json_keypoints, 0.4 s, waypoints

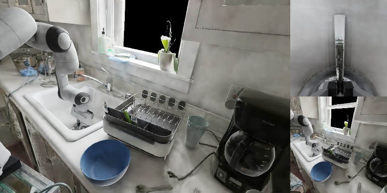R 488 90 -174, -35 6 -94, 16 99 0, 9. Camera -109 -601 483, 85 32 -42, 40 -91 11
{"arm": {"points": [530.2, 83.2, -62.1, 486.2, 75.8, -174.4, 490.7, 104.2, -174.4]}}

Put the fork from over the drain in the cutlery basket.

{"arm": {"points": [496.4, 72.0, 25.7, 477.5, 66.2, -93.2, 484.8, 87.3, -93.3]}}
